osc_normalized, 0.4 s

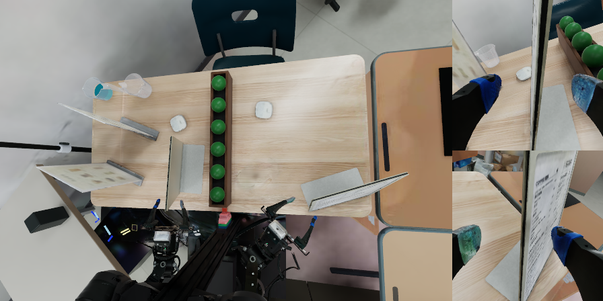R 167 -283 220, 72 -68 -13, -62 -71 33, 66. L 168 129 217, 100 -3 -9, -6 -95 -31, 66. Camera 298 -203 850, 5 22 -97, 0 -97 -22

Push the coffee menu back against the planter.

[0.000, 0.000, 0.000, -0.004, -0.001, 0.002, -0.45, -0.195, 0.183, -0.067, 0.069, 0.124, -0.156, -0.42]
